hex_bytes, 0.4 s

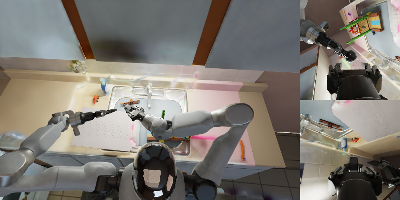R -129 925 510, -65 42 63, -71 -4 -71, 27. L -199 907 481, 92 17 34, -30 86 40, 64. Camera 1228, 1 85 52, 100 -1 0

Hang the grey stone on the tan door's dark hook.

9D36AF89097A944B37FFE7A07F8A9B6CD6F64D25BA
